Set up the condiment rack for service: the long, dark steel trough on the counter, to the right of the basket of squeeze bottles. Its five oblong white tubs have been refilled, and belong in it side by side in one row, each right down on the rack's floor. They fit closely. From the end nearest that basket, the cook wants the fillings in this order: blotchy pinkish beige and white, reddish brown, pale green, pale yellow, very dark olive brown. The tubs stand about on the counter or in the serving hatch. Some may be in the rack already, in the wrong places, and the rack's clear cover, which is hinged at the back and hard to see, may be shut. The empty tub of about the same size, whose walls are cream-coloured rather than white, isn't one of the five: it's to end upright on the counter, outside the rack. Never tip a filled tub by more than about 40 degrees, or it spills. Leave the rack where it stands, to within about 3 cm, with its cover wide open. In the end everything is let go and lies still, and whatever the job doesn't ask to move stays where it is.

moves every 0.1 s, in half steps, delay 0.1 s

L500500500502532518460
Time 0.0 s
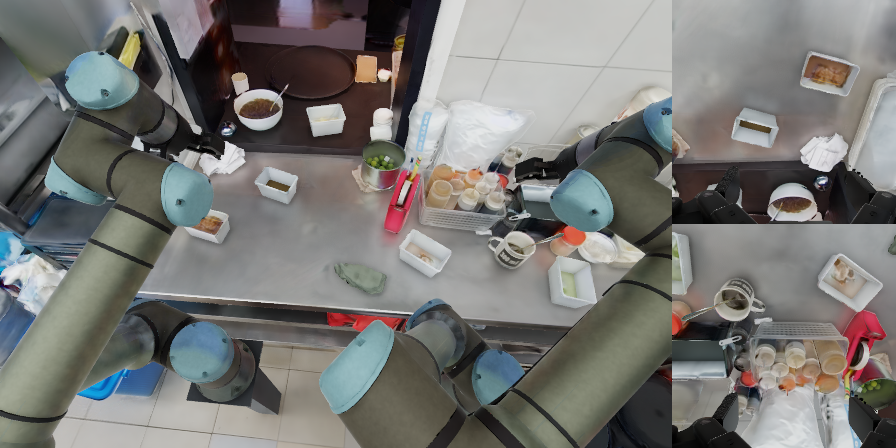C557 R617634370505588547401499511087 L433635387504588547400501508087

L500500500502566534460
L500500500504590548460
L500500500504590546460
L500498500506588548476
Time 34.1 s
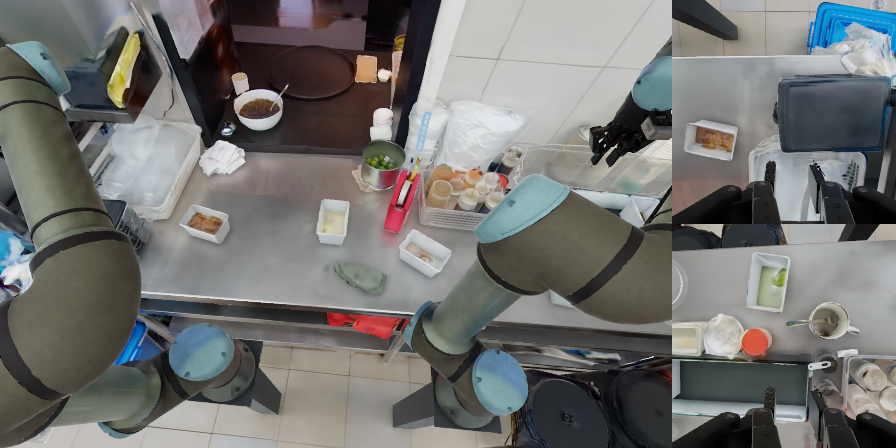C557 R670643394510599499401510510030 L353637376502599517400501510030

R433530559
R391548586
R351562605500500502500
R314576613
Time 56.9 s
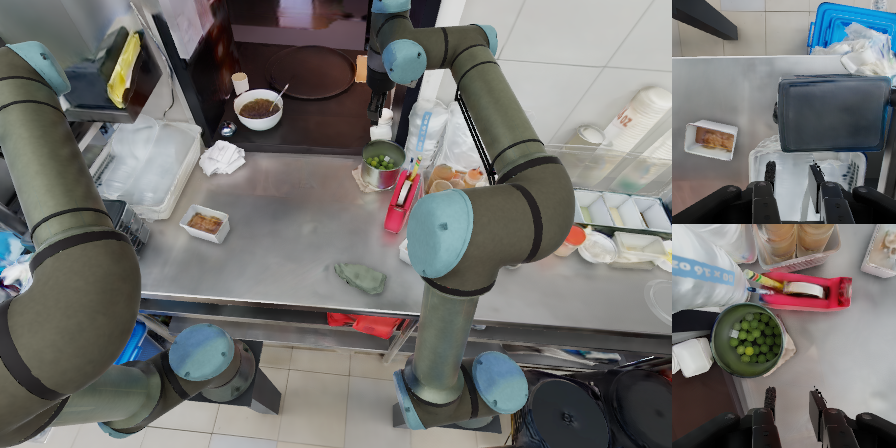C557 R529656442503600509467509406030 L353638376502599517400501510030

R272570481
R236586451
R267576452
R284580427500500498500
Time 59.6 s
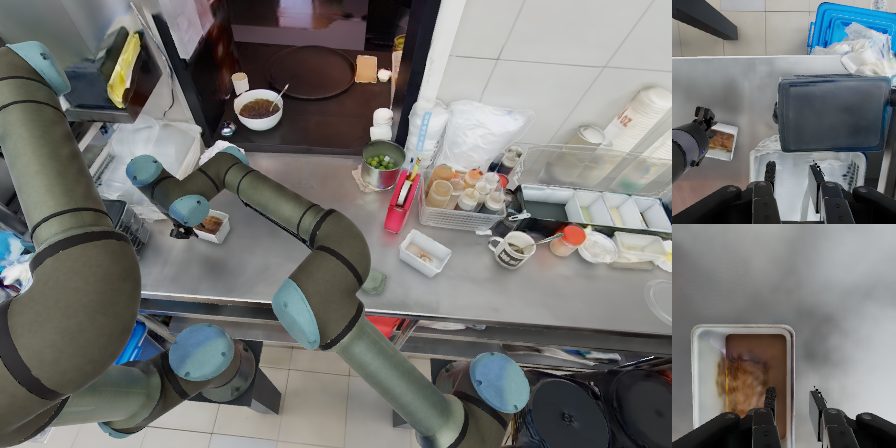C557 R404721390504599511469511406030 L353638376502599517400501510030

R500500502500498500470
R500500500500500500471
R500500500500500500485
R500472500
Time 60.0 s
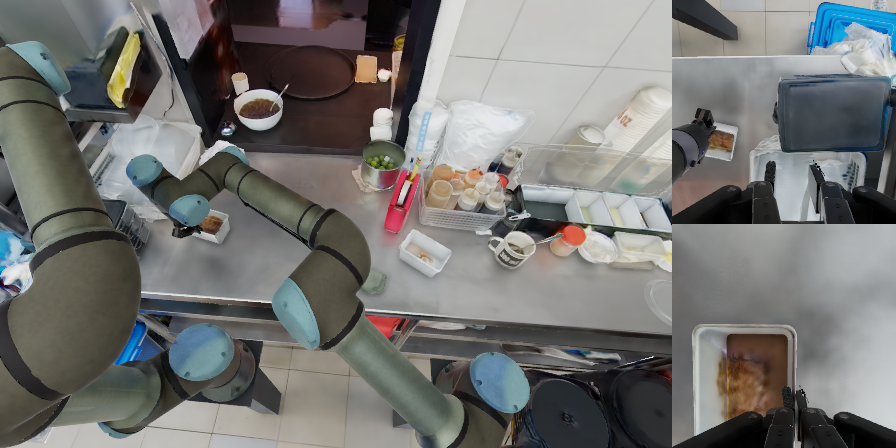C557 R404721390504599511469511406004 L353638376502599517400501510030

R500444500
R516412498500502502500
R534396496
R564402492500518502496
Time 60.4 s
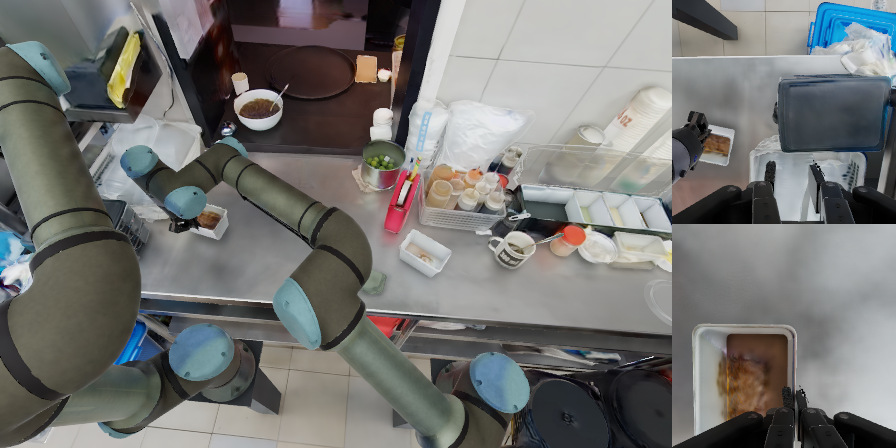C557 R406711389504599510469511406004 L353638376502599517400501510030

R579418490500530500496
R591430489500540500496
R592428491502540500496
R594430491502540502496
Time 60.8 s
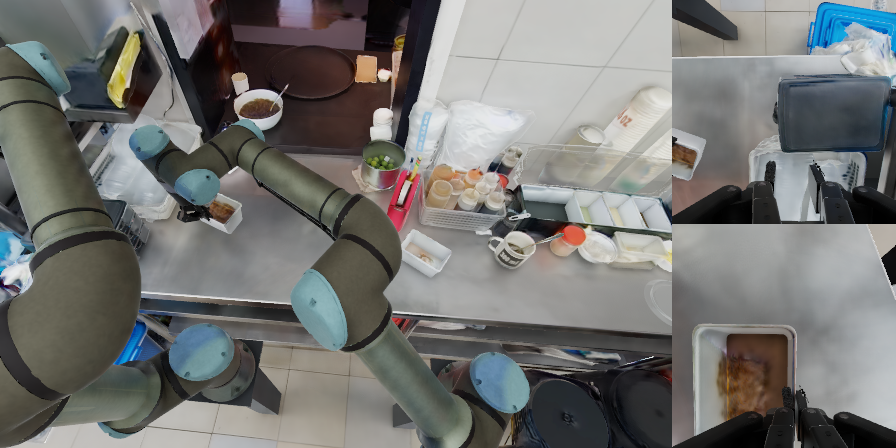C557 R422696387506599509449511415004 L353638376502599517400501510030

R593432489502540502496
R595434489500540502496
R593434489500540500496
R593434489500540500496
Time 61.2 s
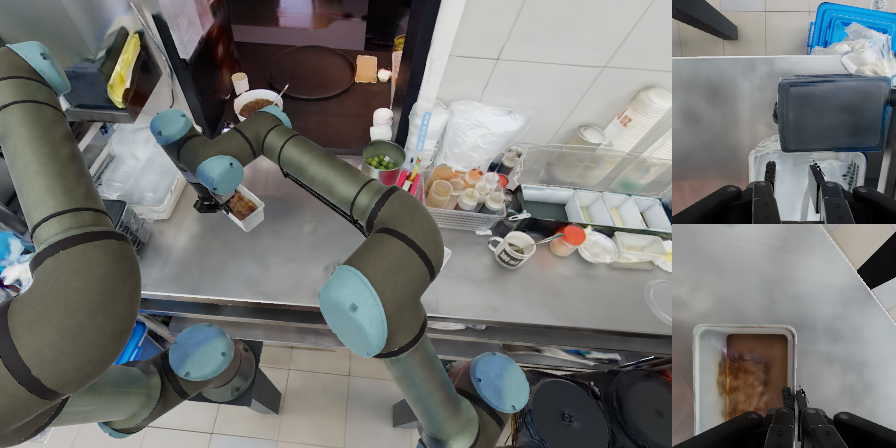C557 R440684385508599507429511431004 L353638376502599517400501510030

R593434487502540500496
R593434489502540502496
R593434489500540500496
R558458493500524500496
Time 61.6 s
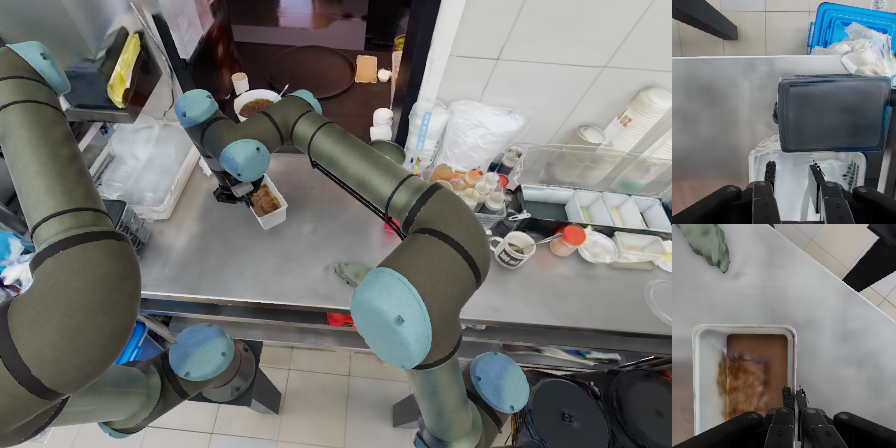C557 R457673383510599505414511451004 L353638376502599517400501510030

R524480497500510500496
hold
R500494498
R500494498
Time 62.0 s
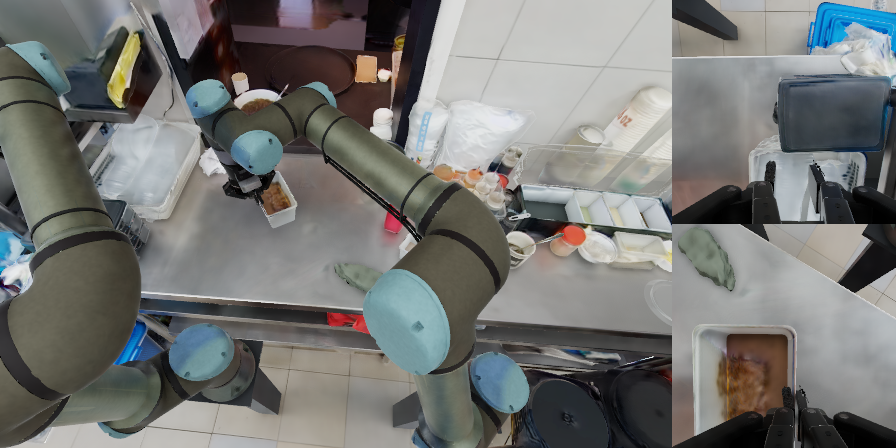C557 R460671383511599505412511455004 L353638376502599517400501510030

R500494498
R500498500
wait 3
R507498505
R529494525500502500496
R567488552500506500496
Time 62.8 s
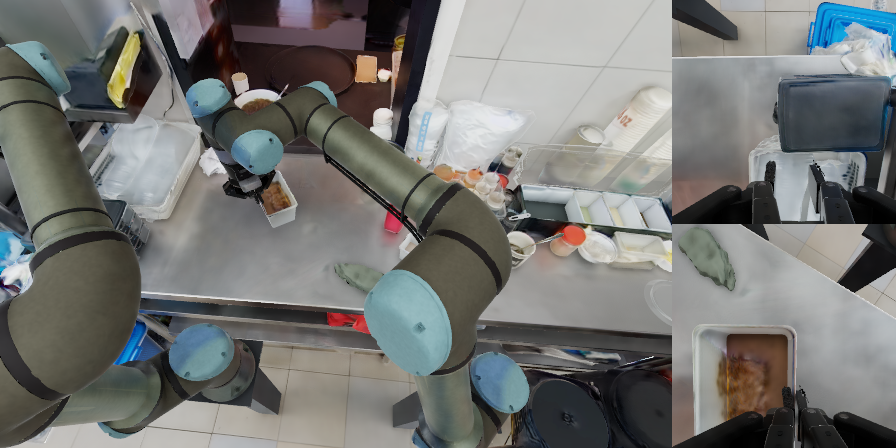C557 R461670384510599505411511455004 L353638376502599517400501510030

R606484578500510500496
R642480594500512502496
R676476604500514502496
R706472604500516502496
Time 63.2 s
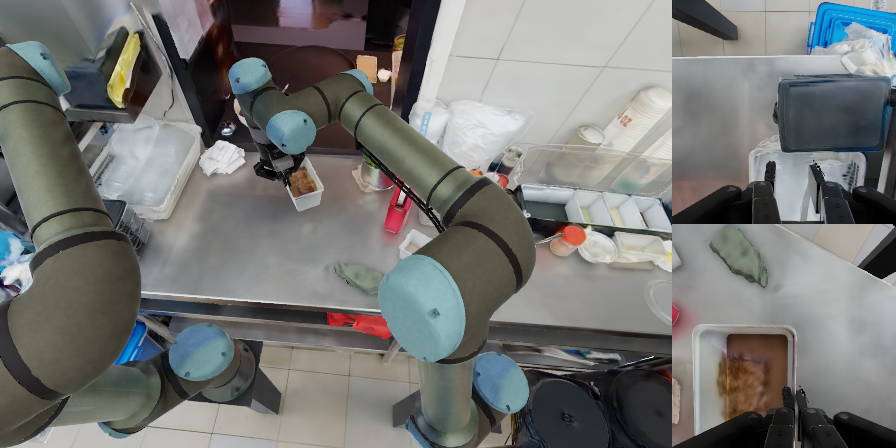C557 R485667400510599504408511461004 L353638376502599517400501510030

R733472597500520500496
R756472582500520500496
R773474562500522500496
R783474538500522500496
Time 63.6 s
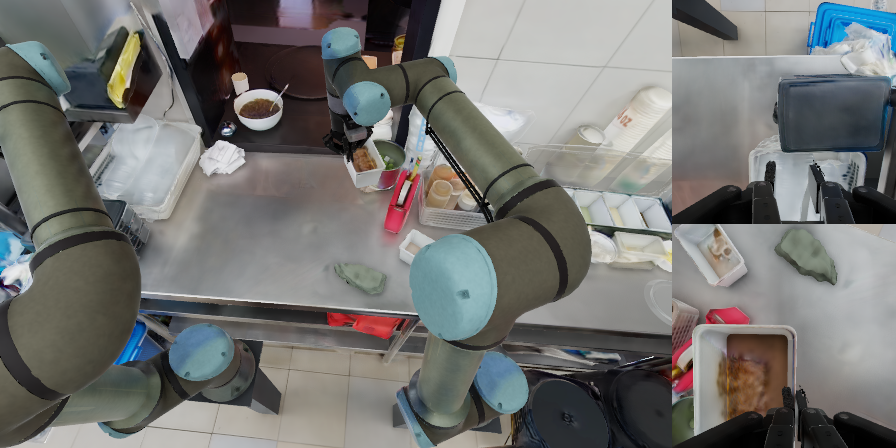C557 R531662415510599503404510473004 L353638376502599517400501510030

R785478512500524500496
R780482484500522500496
R771486457500522500496
R754488435500522500496
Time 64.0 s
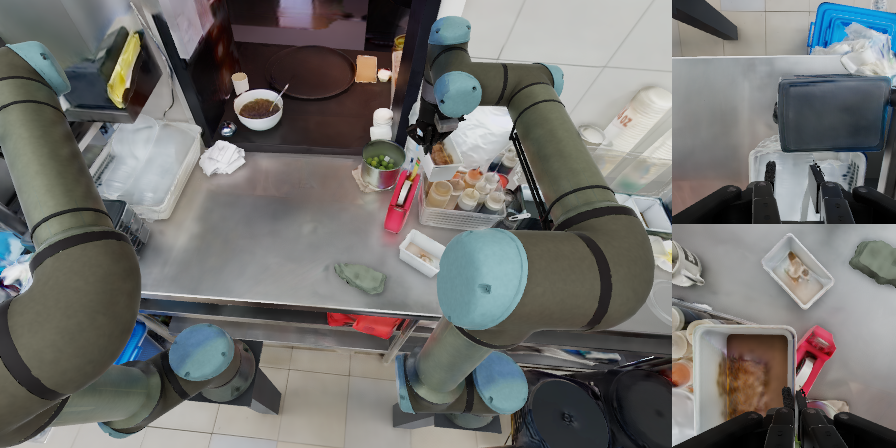C557 R577658415510599501402510486004 L353638376502599517400501510030

R734490417500522500496
R710494404500522500496
R683498395500520500496
R655502395500518500496
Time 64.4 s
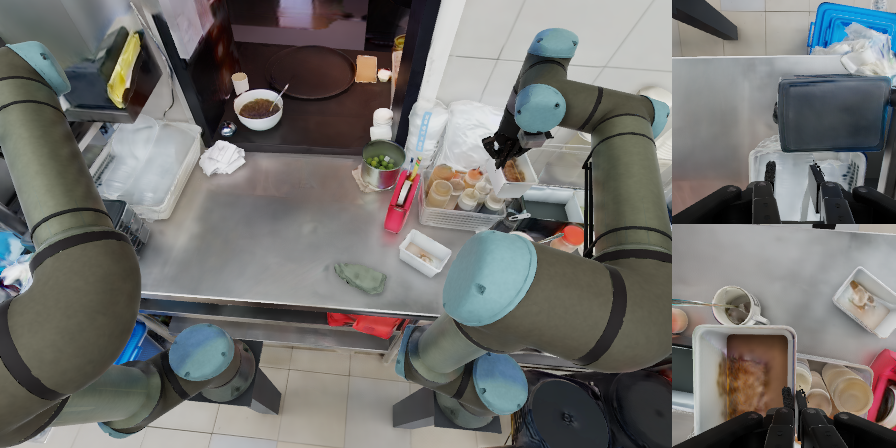C557 R623657397510599500401510501004 L353638376502599517400501510030

R629504400500516498496
R604504411500514498496
R579504424500512498496
R556502443500508500496
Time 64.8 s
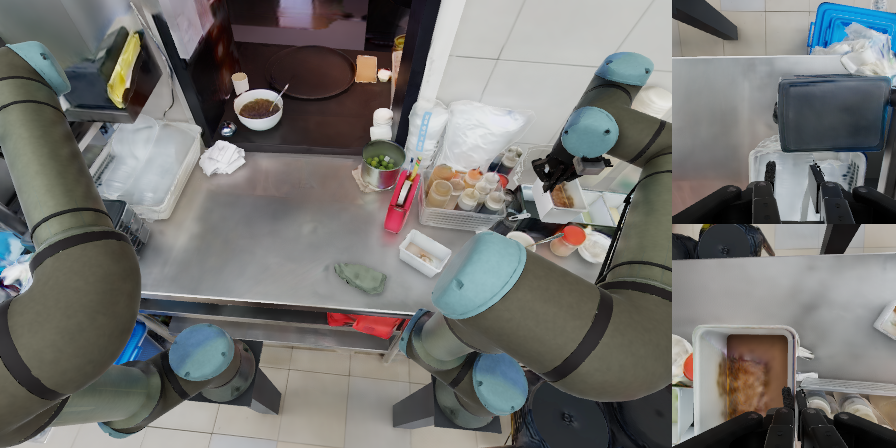C557 R644657380511599499401511511004 L353638376502599517400501510030

R532502466
R514502486
R503502496
hold
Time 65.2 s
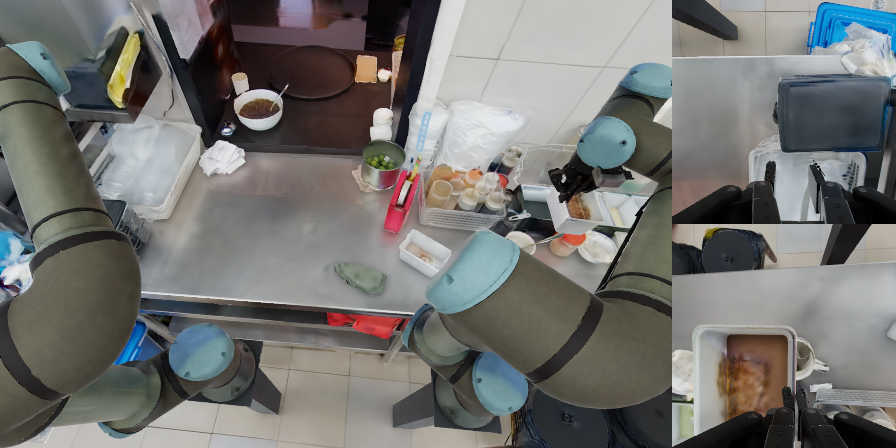C557 R648657376511599499401511512004 L353638376502599517400501510030

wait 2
R511506509
R537520538
R576540575
R608564610
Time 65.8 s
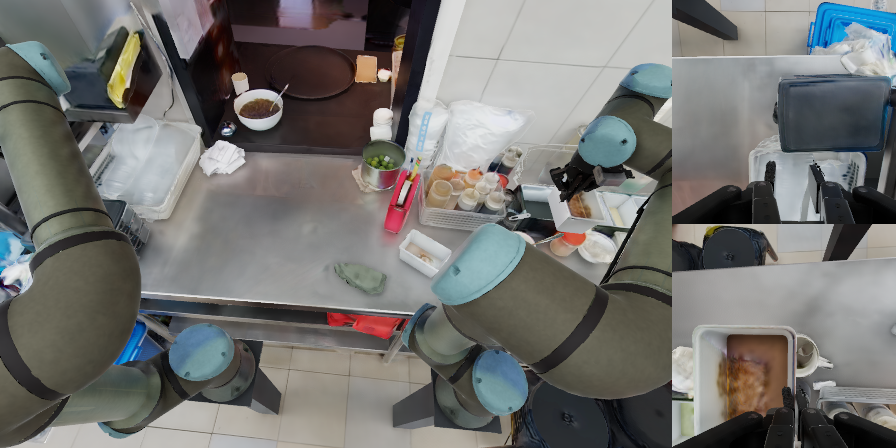C557 R654661382511599498401511512004 L353638376502599517400501510030

R628592628
R635616633
R630630625
R612630607
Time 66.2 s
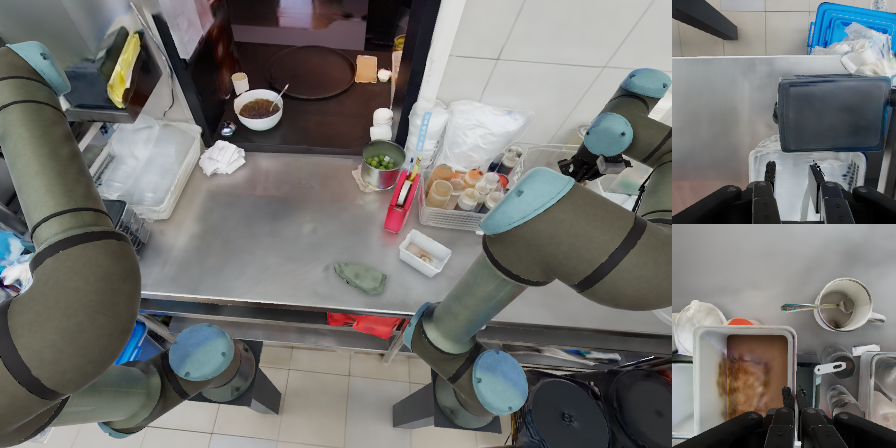C557 R674677402511599499401511512004 L353638376502599517400501510030

R587614584
R555578552
R525536523
R507510505
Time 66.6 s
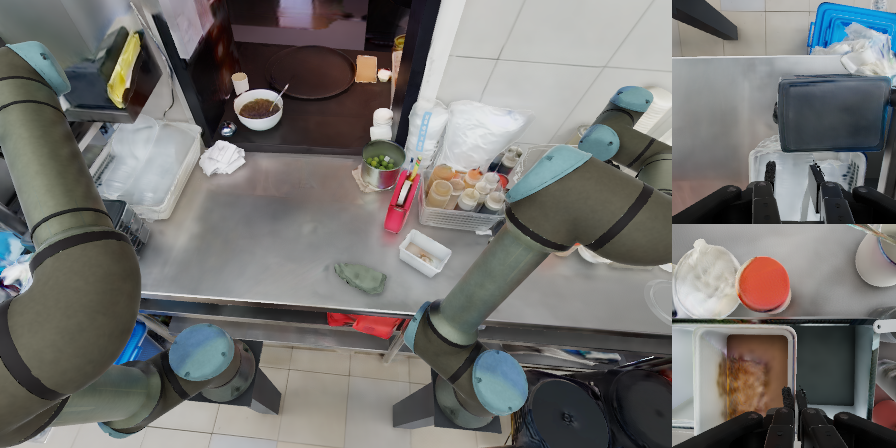C557 R689696416511599498401511512004 L353638376502599517400501510030

hold
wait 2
R504546502
R504628502
R500660496
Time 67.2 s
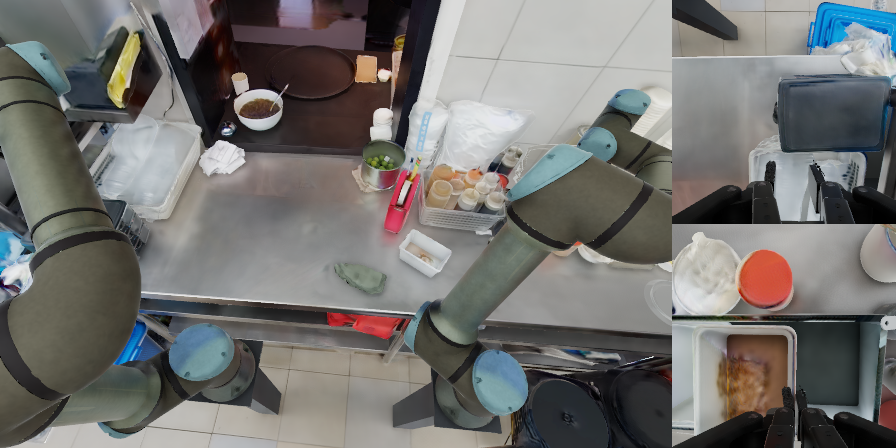C557 R690701417511599499401511512004 L353638376502599517400501510030

R498604496
R498530498
hold
hold
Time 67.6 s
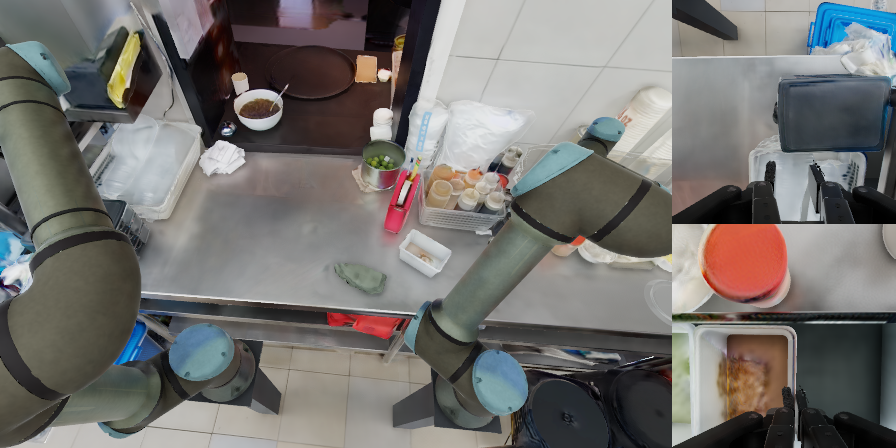C557 R689717416511599499401511512004 L353638376502599517400501510030

hold
R500500500500498500526
R500500500500498500526
R500500500500498500526
R500500500500500500515
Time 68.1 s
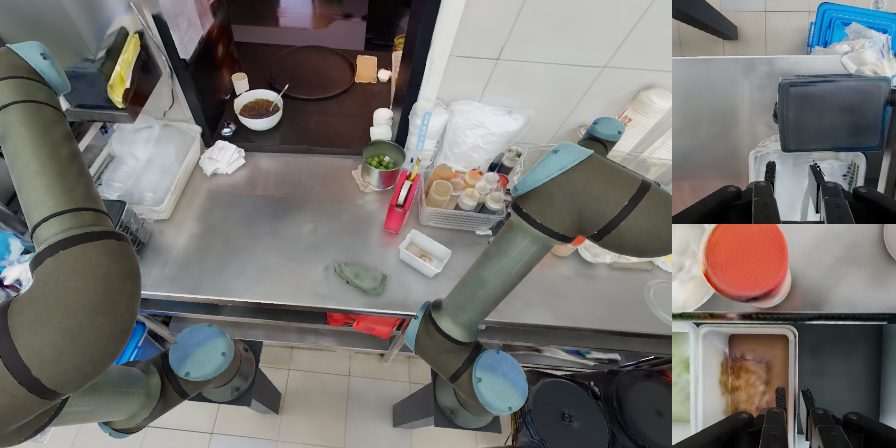C557 R689717416511599499401511511020 L353638376502599517400501510030

R500480500
R500460500
R500432500500496500500
R500420502500490502500
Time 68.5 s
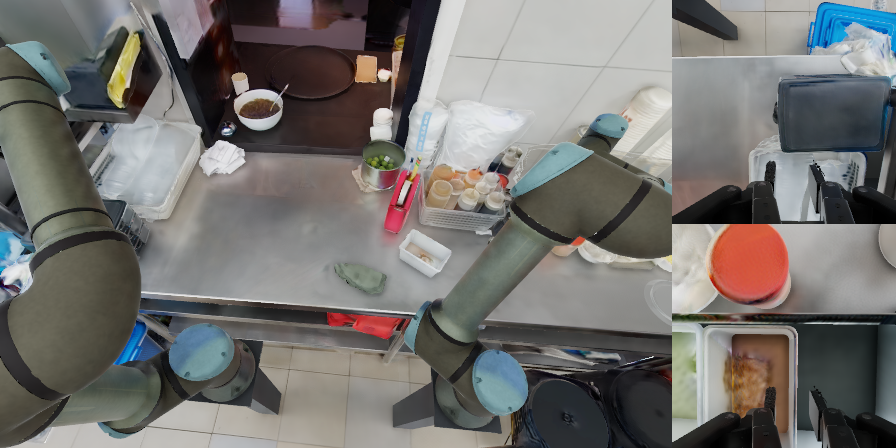C557 R689713416511599498401511511030 L353638376502599517400501510030

R500418502498480504500
R502424500499474506500
R502454500498482502500
R502478500500492500500
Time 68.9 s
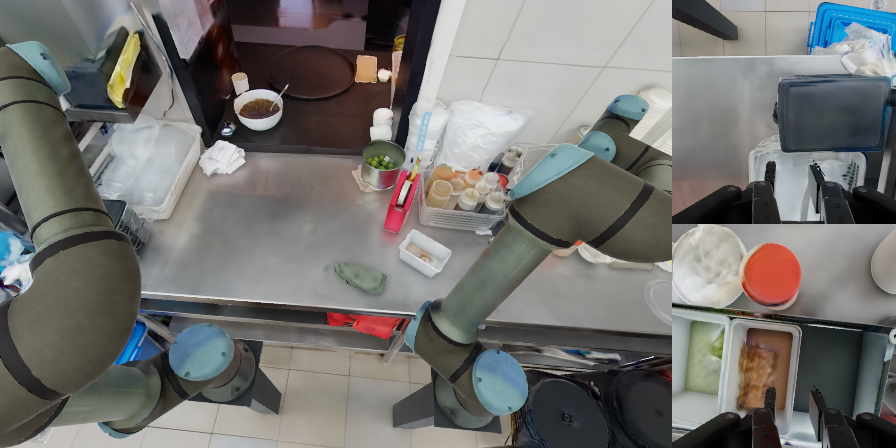C557 R689700416508600498400508500030 L353638376502599517400501510030

hold
hold
hold
R486488486500496500500
R451468445498486502500
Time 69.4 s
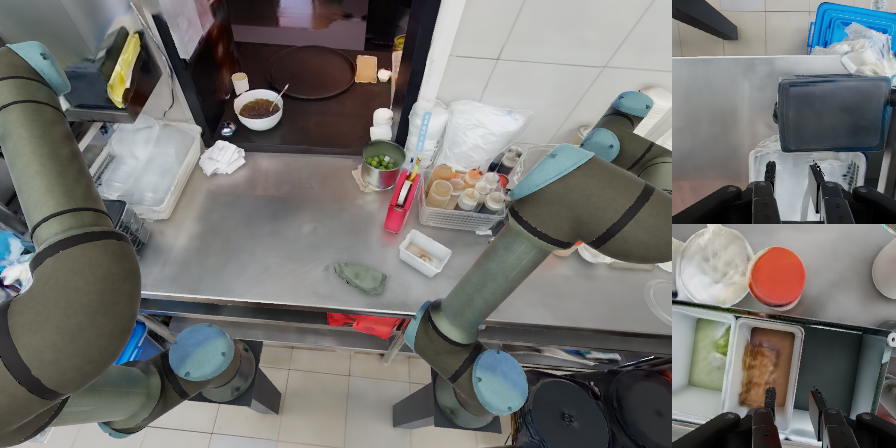C557 R689698416508600498400508497030 L353638376502599517400501510030

R405448395497472506500
R370442357497464508500
R357454346497462508500
R371472363499466506500
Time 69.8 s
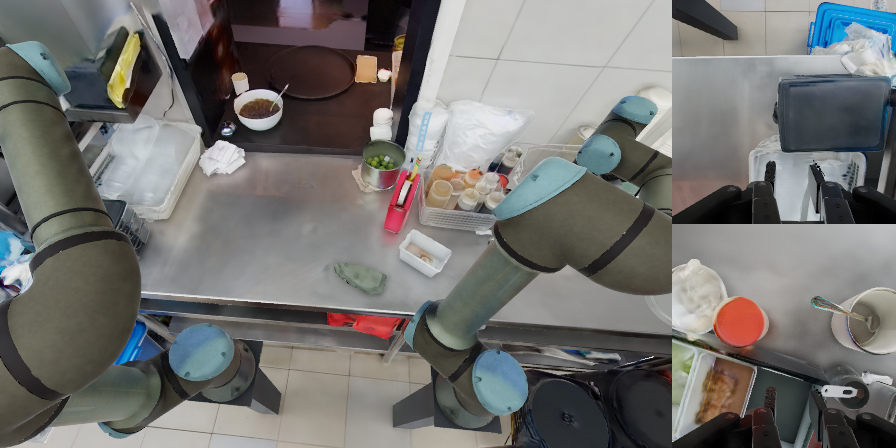C557 R668689393504600498403504477030 L353638376502599517400501510030

R410490406498476504500
R459498457500490502500
R491502489
hold
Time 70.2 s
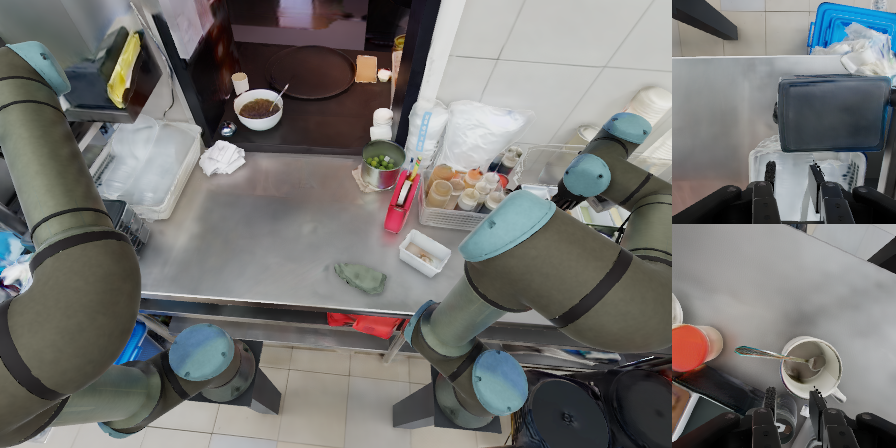C557 R657688382503600498405502467030 L353638376502599517400501510030

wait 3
R479504507498494502500
R424516523498482504500
R347532537497464508500
R285544536497450510500
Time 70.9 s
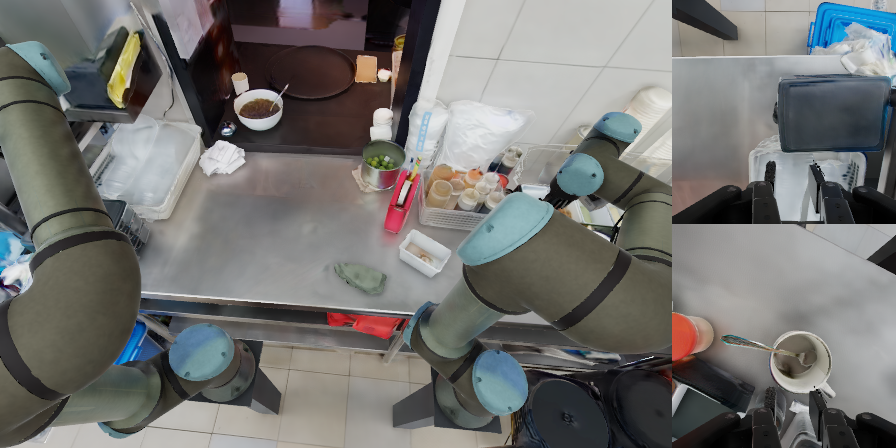C557 R648689384501600497408500461030 L353638376502599517400501510030

R249548520495442513500
R242550495495442511500
R263546472495446511500
R310538460497454508500
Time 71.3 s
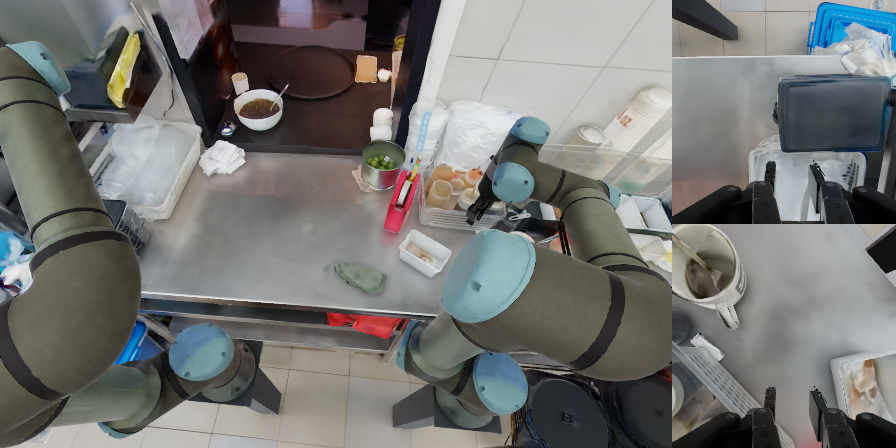C557 R598700385495600493430491429030 L353638376502599517400501510030

R379524468497470506500
R447512482498486502500
R487502495
hold
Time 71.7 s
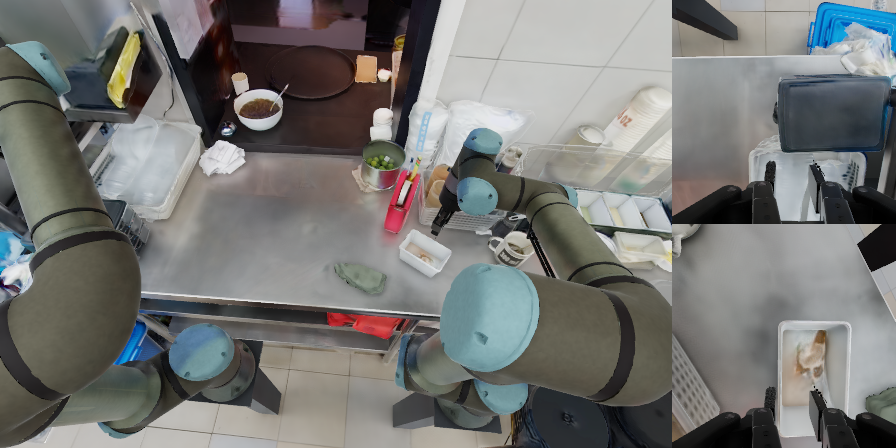C557 R583703381493599491441488420030 L353638376502599517400501510030

hold
hold
R503532506
R505592509
R507618505
